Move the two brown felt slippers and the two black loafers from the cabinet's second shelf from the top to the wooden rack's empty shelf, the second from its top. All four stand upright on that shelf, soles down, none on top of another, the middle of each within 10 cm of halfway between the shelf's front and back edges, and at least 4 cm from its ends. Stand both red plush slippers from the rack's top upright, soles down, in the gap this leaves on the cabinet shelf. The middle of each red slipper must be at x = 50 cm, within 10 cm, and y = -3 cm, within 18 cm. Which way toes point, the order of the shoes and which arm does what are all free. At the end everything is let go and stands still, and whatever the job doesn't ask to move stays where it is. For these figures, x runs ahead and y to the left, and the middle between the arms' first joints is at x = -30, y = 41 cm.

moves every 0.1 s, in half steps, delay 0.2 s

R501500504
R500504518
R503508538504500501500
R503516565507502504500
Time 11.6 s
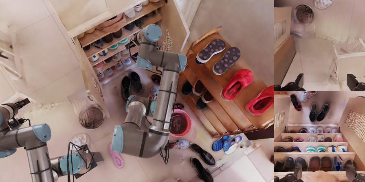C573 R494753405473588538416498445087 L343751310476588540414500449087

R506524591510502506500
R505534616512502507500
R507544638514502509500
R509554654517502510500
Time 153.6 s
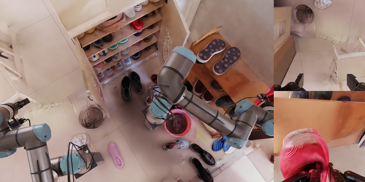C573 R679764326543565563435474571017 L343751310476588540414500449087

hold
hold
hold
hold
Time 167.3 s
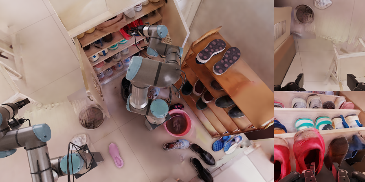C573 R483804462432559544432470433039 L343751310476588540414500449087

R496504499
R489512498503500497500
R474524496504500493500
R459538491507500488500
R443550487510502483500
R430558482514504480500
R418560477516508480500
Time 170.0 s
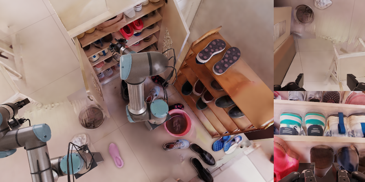C573 R453816446448550570420500441039 L343751310476588540414500449087

R488512517496500501540
R483518525497500503540
R478524530497502503540
R477526532497502505535
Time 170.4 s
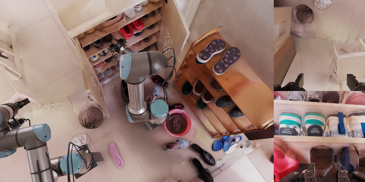C573 R453816447448550570420499441045 L343751310476588540414500449087

R475526535497502505519
R475526535497502505508
R477526534497502505508
R477526534
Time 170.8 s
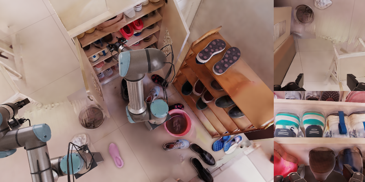C573 R450820451448550569419497441082 L343751310476588540414500449087

R477526534497502505500
R475526535
R475526535497502505500
R477524534
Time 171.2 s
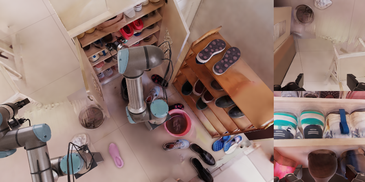C573 R447823455448550569419495442087 L343751310476588540414500449087

R479522532497502503500
R480520529
R482520527497502503500
R483518525
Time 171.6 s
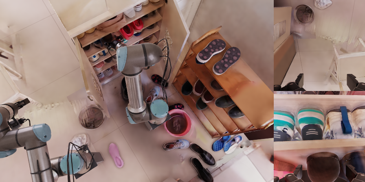C573 R444826459447550569418493443087 L343751310476588540414500449087

R485518522
R484512520
R486508520
R488506517
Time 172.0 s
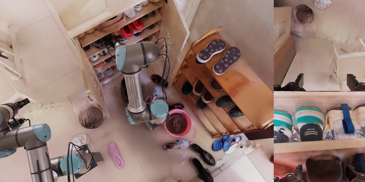C573 R442828461447550568418492443087 L343751310476588540414500449087

R488504517
R489502515
R489502515
R491500513
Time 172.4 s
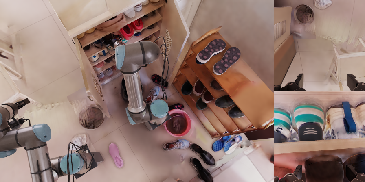C573 R441829463447550568418491443087 L343751310476588540414500449087

R493500512
R493500512
R494500510
R494500510
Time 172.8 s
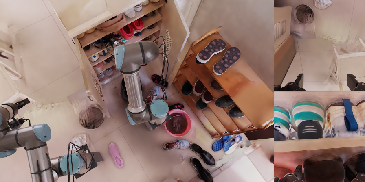C573 R440829465447550568418491443087 L343751310476588540414500449087

R494500510
R496500509
R496500509
R496500507
